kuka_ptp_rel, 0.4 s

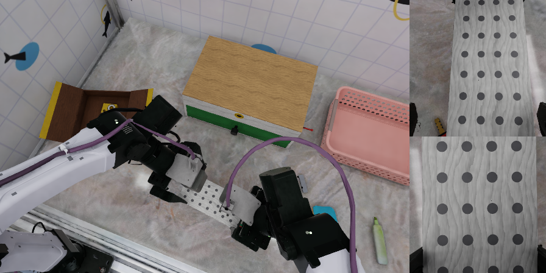R joints 39 89 63 -45 -18 -42, 235 -54 119, 5 44 -90, 99 -12 0, 74. L joints -24 92 66 -49 39 68, 262 79 145, -5 -65 -76, -99 10 -1, 92. Camera 144 0 753, 36 14 -92, 35 -94 0

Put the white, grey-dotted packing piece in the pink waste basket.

R: PTP_REL {A1 -0.08, A2 0.10, A3 0.12, A4 -0.04, A5 -0.01, A6 -0.06}
R: GRIP(66.0)
L: PTP_REL {A1 6.63, A2 -2.81, A3 -5.70, A4 5.96, A5 2.90, A6 -1.39}
L: GRIP(76.5)
